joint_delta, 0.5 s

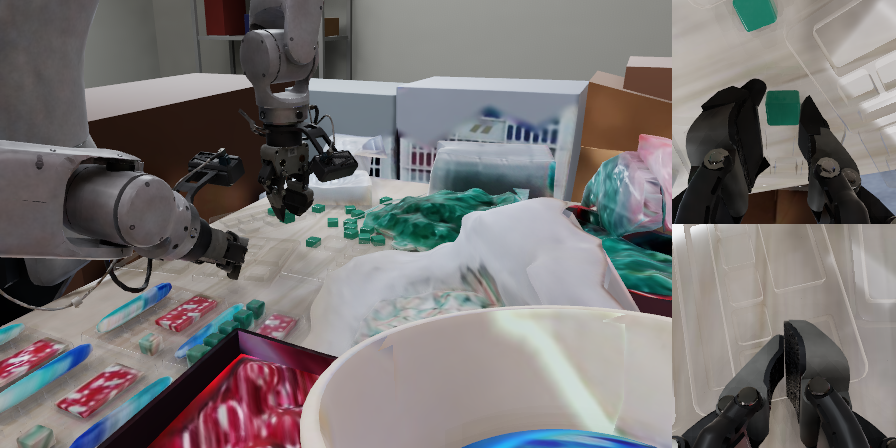R joints -69 -57 31 -95 -70 -28 18, 276 55 31, 12 82 -57, 99 -14 0, 0. L joints 156 72 -109 -110 -47 19 -11, 287 211 52, 1 1 -100, -48 -88 -1, 18. Camera 627 -610 352, -28 90 -34, 96 30 -1

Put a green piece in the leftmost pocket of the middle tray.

L543516419484361596557482
